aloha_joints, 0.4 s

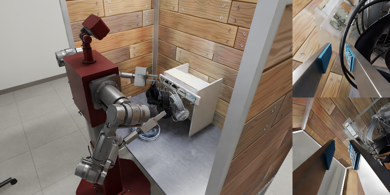R joints 65 -94 42 93 40 58 -111, 304 -211 340, 95 -4 30, 25 68 -69, 27. L joints -90 -87 113 -111 -36 28 88, 545 156 333, 77 -63 -8, -40 -38 -84, 27. Camera -288 -869 1057, 48 67 -56, 81 -58 0
[-1.571, -1.512, 1.976, -1.931, -0.636, 0.490, 1.535, 0.36, 1.142, -1.639, 0.735, 1.620, 0.704, 1.013, -1.940, 0.37]

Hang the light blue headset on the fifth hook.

[-1.521, -1.533, 1.925, -1.968, -0.713, 0.510, 1.635, 0.37, 1.138, -1.638, 0.740, 1.639, 0.709, 0.997, -1.946, 0.37]
